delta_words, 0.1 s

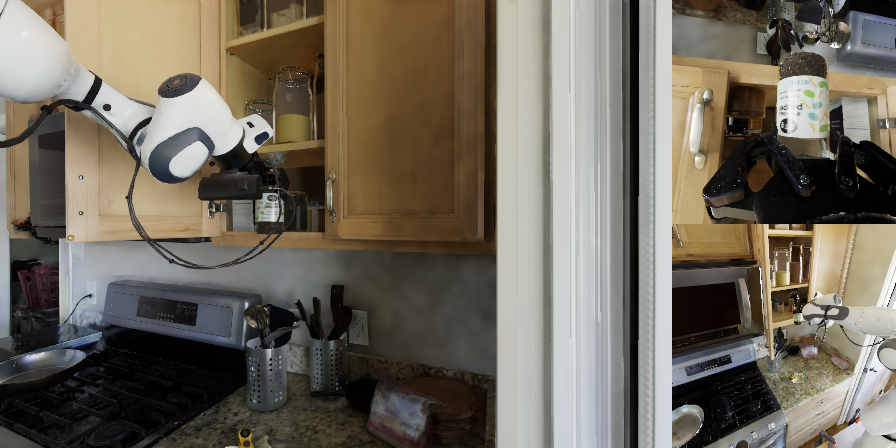R -158 -58 835, 27 47 84, -95 0 30, 66. Camera 546, 0 1 100, 100 0 0

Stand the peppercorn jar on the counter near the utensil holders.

R left 3 down 26 near 29 tipnear 1 ccw 4 close 40
